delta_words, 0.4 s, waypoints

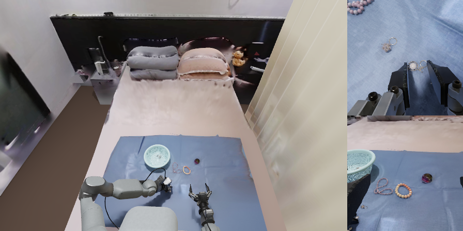R 161 1154 465, -10 24 97, 100 2 9, 100. L -24 1383 539, 43 84 34, 63 0 -78, 23. Camera 1395, 0 73 69, 100 0 0

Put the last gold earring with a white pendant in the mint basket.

L left 18 up 60 away 28 tipnear 1 ccw 3 close 10
